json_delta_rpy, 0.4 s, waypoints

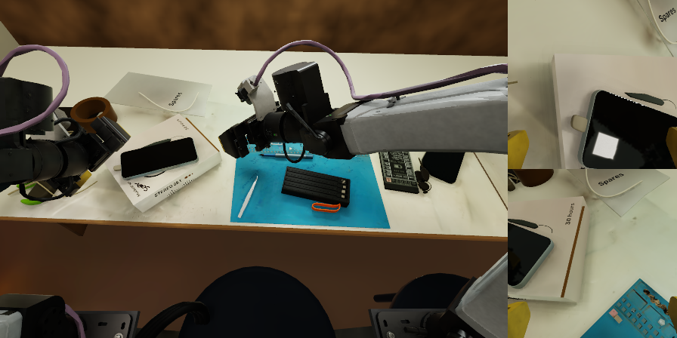R 378 27 114, 50 67 -55, 74 -66 -14, 94. L 299 302 117, 64 0 -77, 54 -72 44, 94. Camera -1 9 512, 56 -2 -83, -1 -100 1

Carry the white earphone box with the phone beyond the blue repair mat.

{"right": {"position": {"x": -33.2, "y": 53.3, "z": -4.9}, "rotation": {"roll": 7.8, "pitch": -4.6, "yaw": 6.5}}, "left": {"position": {"x": 0.6, "y": -5.3, "z": -13.2}, "rotation": {"roll": -6.3, "pitch": -4.9, "yaw": 7.5}}}
